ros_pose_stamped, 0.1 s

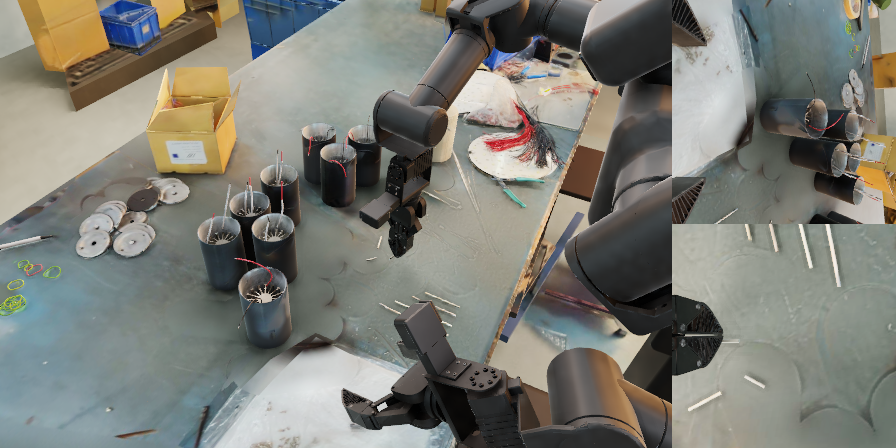R 385 -91 38, 0 0 -100, 97 -24 0, 2. L 260 316 210, 76 -26 -60, -31 -95 3, 108. Camera 91 702 881, 37 -64 -68, -87 -50 0
right_pose: {position: {x: 0.3851, y: -0.0911, z: 0.0378}, orientation: {x: 0.786, y: 0.618, z: -0.002, w: 0.001}}
right_gripper: {position: 0.0022}
left_pose: {position: {x: 0.2601, y: 0.3160, z: 0.2097}, orientation: {x: 0.883, y: -0.132, z: 0.442, w: 0.082}}
left_gripper: {position: 0.1080}

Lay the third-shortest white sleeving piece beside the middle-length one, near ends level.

right_pose: {position: {x: 0.3842, y: -0.0905, z: 0.0371}, orientation: {x: 0.785, y: 0.619, z: -0.001, w: 0.000}}
right_gripper: {position: 0.0000}
